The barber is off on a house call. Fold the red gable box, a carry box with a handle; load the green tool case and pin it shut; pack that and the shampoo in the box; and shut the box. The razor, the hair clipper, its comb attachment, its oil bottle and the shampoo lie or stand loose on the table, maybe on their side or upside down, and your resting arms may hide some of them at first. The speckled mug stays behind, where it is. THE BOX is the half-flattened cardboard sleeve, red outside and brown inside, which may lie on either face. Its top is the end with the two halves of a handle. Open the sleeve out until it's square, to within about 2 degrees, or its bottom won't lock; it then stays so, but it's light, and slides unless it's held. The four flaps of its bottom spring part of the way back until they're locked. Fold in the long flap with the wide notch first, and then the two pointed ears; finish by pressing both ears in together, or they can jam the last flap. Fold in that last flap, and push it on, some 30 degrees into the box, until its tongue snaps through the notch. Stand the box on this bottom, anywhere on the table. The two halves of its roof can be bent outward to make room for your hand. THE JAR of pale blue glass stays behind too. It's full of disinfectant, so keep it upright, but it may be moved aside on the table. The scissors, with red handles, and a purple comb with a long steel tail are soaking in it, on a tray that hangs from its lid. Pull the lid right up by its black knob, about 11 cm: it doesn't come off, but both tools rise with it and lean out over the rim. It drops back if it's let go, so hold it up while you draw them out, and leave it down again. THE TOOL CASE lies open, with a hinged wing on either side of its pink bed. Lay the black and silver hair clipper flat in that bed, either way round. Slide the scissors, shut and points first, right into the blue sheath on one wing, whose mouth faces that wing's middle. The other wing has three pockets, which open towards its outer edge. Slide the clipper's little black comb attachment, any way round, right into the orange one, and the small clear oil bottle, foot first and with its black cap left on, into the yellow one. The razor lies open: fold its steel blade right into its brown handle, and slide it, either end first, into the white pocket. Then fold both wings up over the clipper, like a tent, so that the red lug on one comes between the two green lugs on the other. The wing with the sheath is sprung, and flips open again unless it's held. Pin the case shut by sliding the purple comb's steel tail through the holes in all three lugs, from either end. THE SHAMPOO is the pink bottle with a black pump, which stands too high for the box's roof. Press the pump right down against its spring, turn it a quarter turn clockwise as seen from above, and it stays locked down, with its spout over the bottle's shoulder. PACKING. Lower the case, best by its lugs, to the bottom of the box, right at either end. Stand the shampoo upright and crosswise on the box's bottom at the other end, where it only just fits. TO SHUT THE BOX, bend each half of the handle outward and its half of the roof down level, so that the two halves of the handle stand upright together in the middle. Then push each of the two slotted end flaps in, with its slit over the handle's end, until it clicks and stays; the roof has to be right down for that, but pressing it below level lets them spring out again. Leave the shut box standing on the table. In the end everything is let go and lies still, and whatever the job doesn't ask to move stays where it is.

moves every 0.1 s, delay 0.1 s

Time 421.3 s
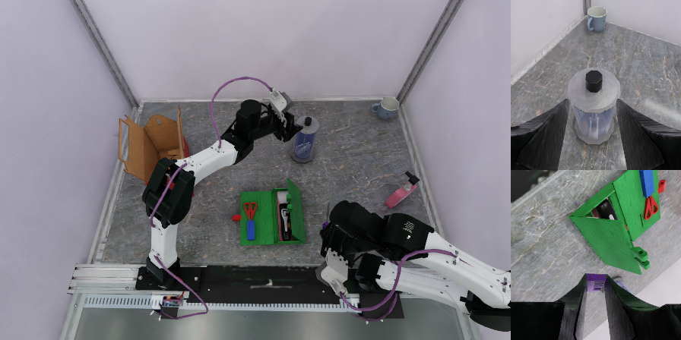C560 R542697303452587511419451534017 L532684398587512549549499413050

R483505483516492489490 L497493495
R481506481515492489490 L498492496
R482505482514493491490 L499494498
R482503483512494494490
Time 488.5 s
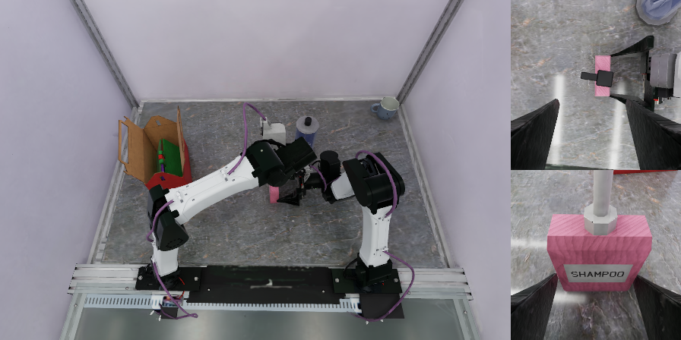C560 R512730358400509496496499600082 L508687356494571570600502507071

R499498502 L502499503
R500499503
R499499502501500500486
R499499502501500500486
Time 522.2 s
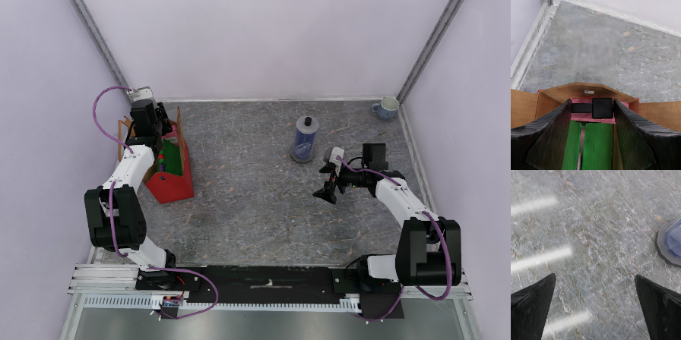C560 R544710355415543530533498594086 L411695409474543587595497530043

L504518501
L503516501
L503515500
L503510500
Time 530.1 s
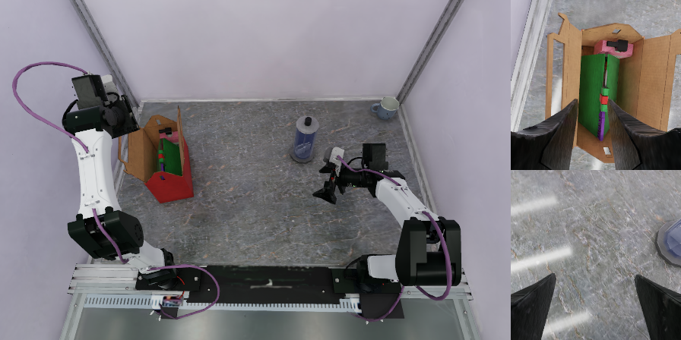C560 R544710355415543530533498594086 L402670382491572569595486528031

L486487485505505492500
L493487488505506493500
L496487491505507495500
L495487491505506495500
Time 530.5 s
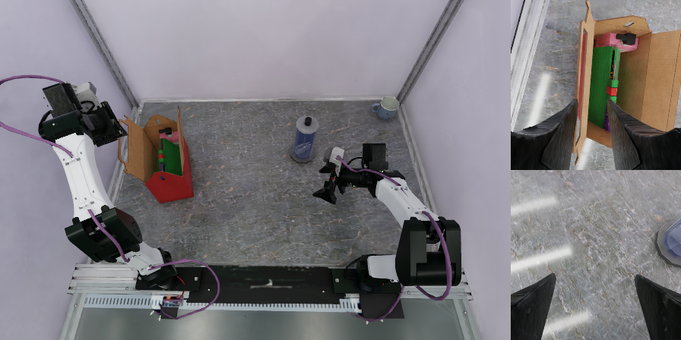C560 R544710355415543530533498594086 L396670378499572570593475527031

L491487492505504496500
L493487494505504497500
L496488497505505498500
L496490498504505498500
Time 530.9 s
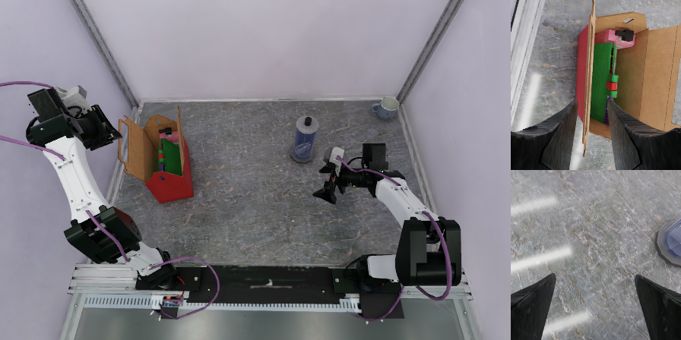C560 R544710355415543530533498594086 L392668375502570571591470527031

L495491498503504498500
L494492498503504498500
L496493499503503499500
L499493500503503500500
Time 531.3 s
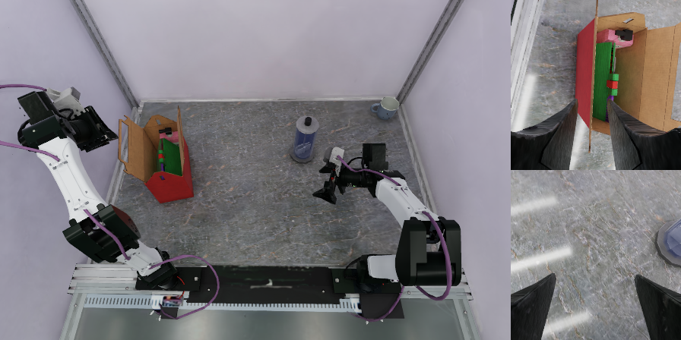C560 R544710355415543530533498594086 L390668374505569572590466526031

L502493501502503500500
L502493501502503501500
L501493501502503501500
L501494502502503501500
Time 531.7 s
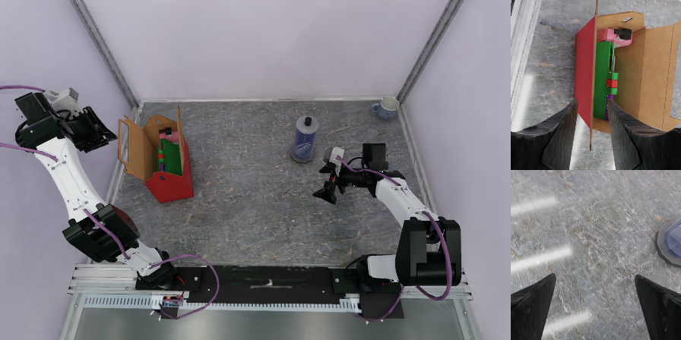C560 R544710355415543530533498594086 L390667374506568573591466525031

L500496501
hold
hold
hold
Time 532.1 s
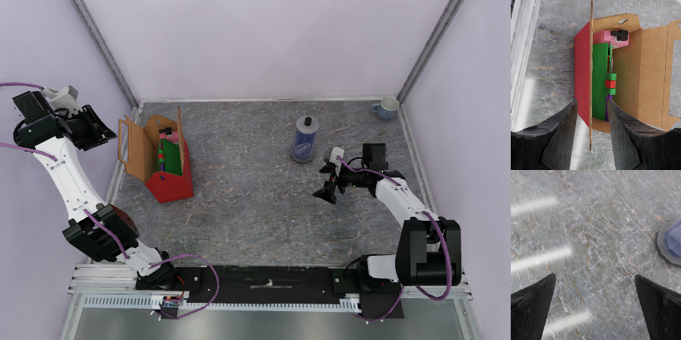C560 R544710355415543530533498594086 L390666374507567573591466522031

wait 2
L502508502
L503517503
L505526505500501501500
L506530505
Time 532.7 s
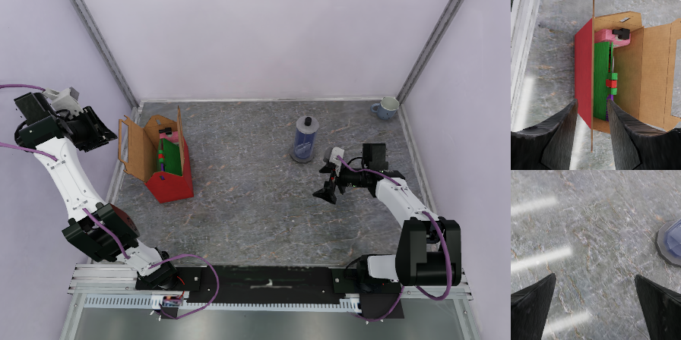C560 R544710355415543530533498594086 L390671374509569572591465523031

L504516505503501503485
L503502506505501504485
L501493505506500504489
L501493504505500504500
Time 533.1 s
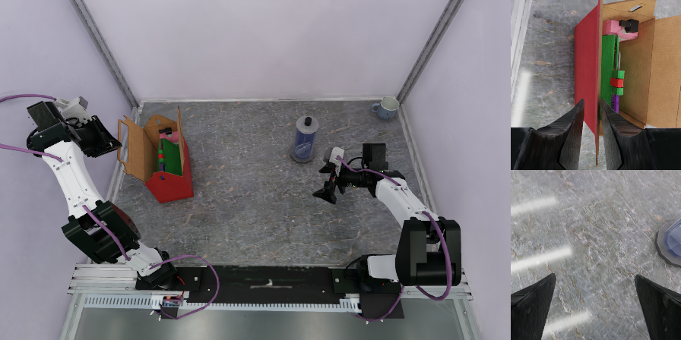C560 R544710355415543530533498594086 L391677374510570571591464522016

L502495502504500503500
L503496501503500503500
L503498501502500502484
L503499501501500501484
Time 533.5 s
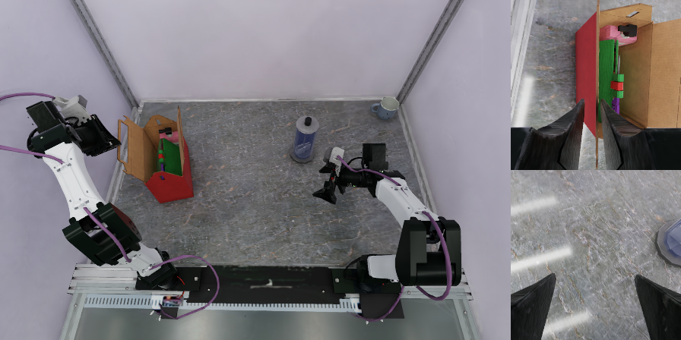C560 R544710355415543530533498594086 L392675375509568573592466521009

L500501501500499500491
L499502501
L499502501
L499502501
L507500502499499502499
L516499504499499504499
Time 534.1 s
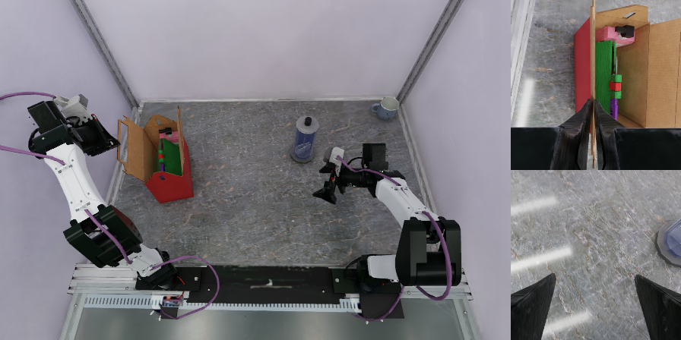C560 R544710355415543530533498594086 L392675375508567574592466521003

L523499506498500505499
L527502507498500505499
L525507506497499505499
L523511505497499505499
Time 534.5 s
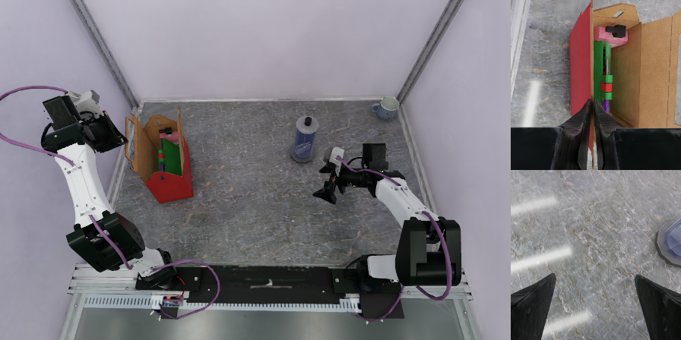C560 R544710355415543530533498594086 L401674377505568573594472520002

L521514505497499506499
L519517504497499507499
L517521504497498507499
L514523503497498507499
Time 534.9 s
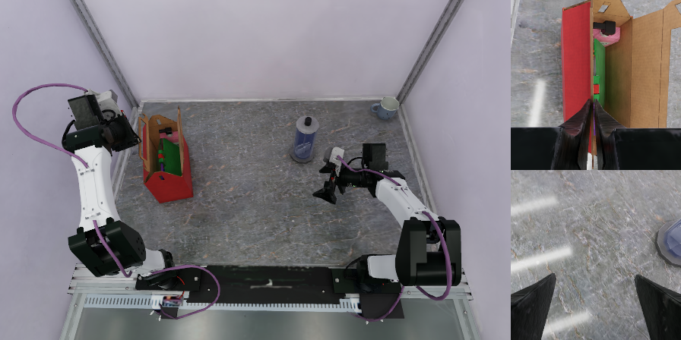C560 R544710355415543530533498594086 L409678379501569572595477520002

L510525502497498507499
L508526502497498507499
L504522501497498507499
L501517500497498506499
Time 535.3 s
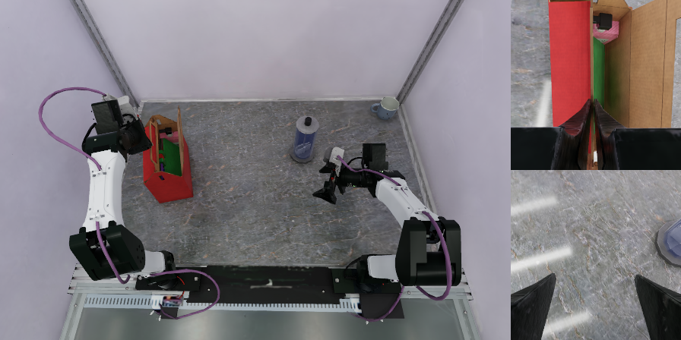C560 R544710355415543530533498594086 L414685380497570571596483521002

L497510499498499504499
L496505499
L496503499499499501514
L496502499499499501511
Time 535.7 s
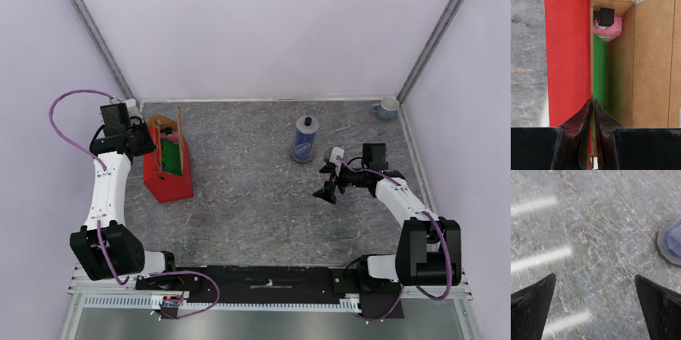C560 R544710355415543530533498594086 L414687380496570571597485521003

L496502499499499501509
L497501499
L497501499
L497501499
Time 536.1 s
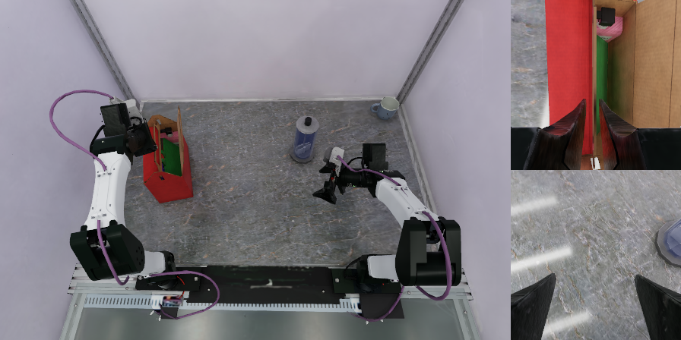C560 R544710355415543530533498594086 L414687380495571571597486521013

L498501499499500501512
L498501499499500501512
L499501499499500501509
hold
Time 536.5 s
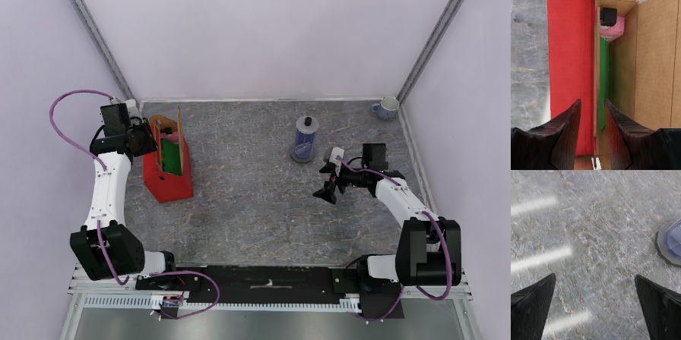C560 R544710355415543530533498594086 L414687380494571571597486522024

hold
hold
L500487499
L501475500499501502500
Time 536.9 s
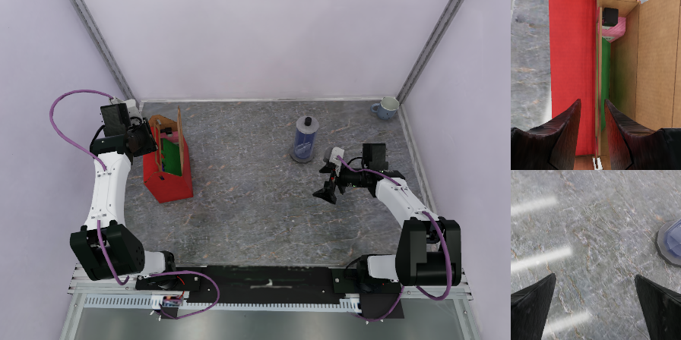C560 R544710355415543530533498594086 L413687379494571570597487522024

L512458503498500506500
L524447506498500509500
L537453506496500513506
L541464502493498515506
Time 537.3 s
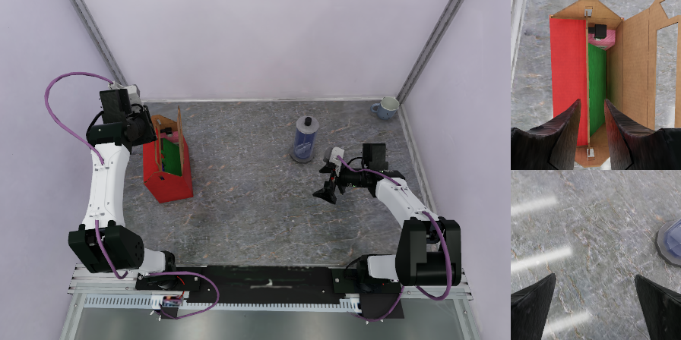C560 R544710355415543530533498594086 L420671383491568573598494517025

L534484498491495517505
L526497497491493517500
L517504496492492516500
L505503495494492512500
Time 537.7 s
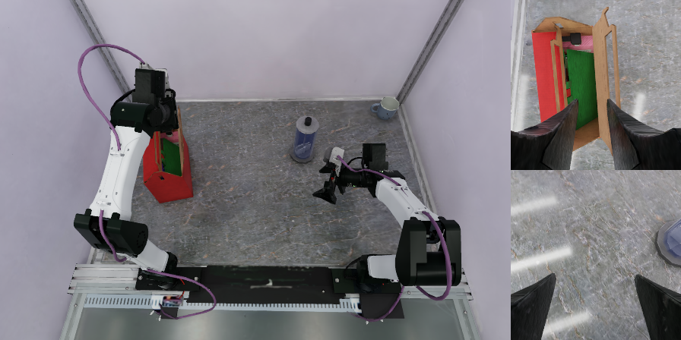C560 R544710355415543530533498594086 L434667385482570569598511514030

L503498498497493510500
L503496498498493509500
L507495499499495508500
L509497500499496507500
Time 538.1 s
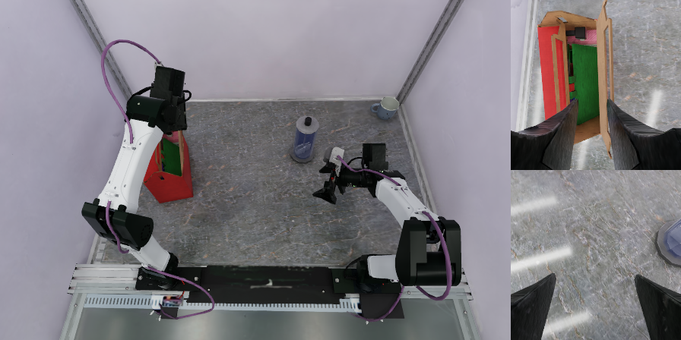C560 R544710355415543530533498594086 L436667385473570566596521517030

L506498499499496507500
L504497500499496507500
L505496500500496506500
L506497500500496506500
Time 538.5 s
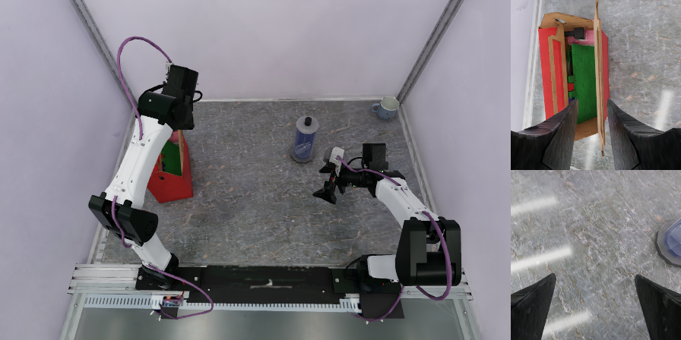C560 R544710355415543530533498594086 L439667386469569565595527516030

L503498499500496504500
L501497498500496503500
L498497498500496502500
L498496498501497501500
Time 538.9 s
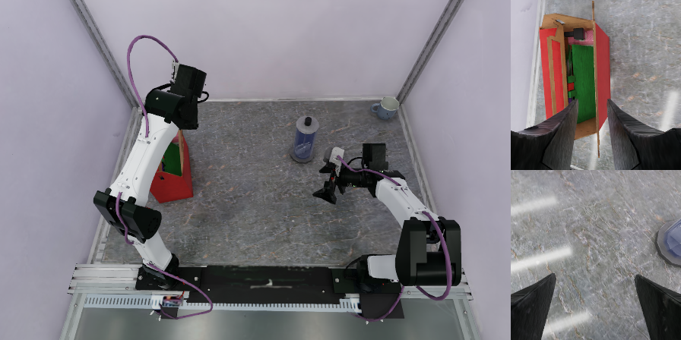C560 R544710355415543530533498594086 L440667386466569564594530517030

L499497499501497501500
L499498499
L500498499
hold
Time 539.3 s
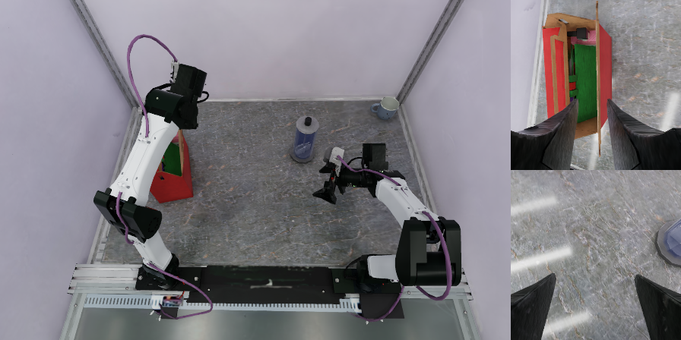C560 R544710355415543530533498594086 L440667385465568564593531519030

hold
hold
hold
hold
